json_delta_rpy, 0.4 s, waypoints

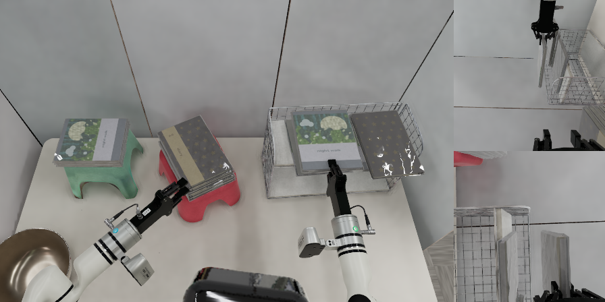R 448 -255 286, 100 4 0, 0 0 100, 12. L 388 102 290, 71 -71 0, 0 0 -100, 34. Camera -2 3 1048, 54 -1 -84, -1 -100 0

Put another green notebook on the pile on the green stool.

{"right": {"position": {"x": -1.0, "y": -1.8, "z": 8.7}, "rotation": {"roll": 0.1, "pitch": -0.1, "yaw": 0.1}, "grip": 0.00}, "left": {"position": {"x": 0.0, "y": 0.0, "z": -0.1}, "rotation": {"roll": 0.0, "pitch": 0.0, "yaw": 0.1}, "grip": 0.59}}
